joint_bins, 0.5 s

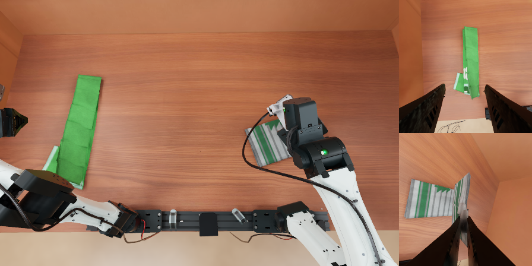R joints 15 59 58 -56 28 -28, 262 -262 234, 58 -34 -74, 35 -71 61, 12. L joints 55 105 119 -90 23 57, 257 513 288, 45 -4 -89, -7 -100 1, 62. Camera 12 12 890, 32 1 -95, 0 -100 -1

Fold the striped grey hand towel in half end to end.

179 135 94 140 168 175 0 128 128 128 128 128 128 174
